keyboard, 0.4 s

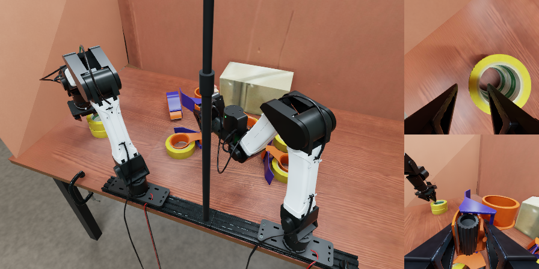R -6 537 723, -58 2 81, 81 -2 58, 40. L -471 637 822, -23 91 35, 84 0 54, 49. Camera 733, 0 67 74, 100 0 0

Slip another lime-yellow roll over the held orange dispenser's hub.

R> x40 L> a5 f15 w3 x42
